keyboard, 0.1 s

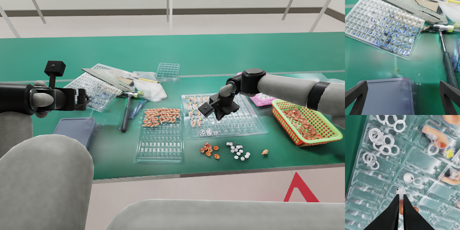R 200 522 473, 0 100 -1, -51 0 86, 5. L -333 394 438, 1 66 75, 100 1 -2, 89. Base. Camera 556, 1 73 68, 100 -1 0

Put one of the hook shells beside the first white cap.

R> a1 f3 s1 x4 L> x1
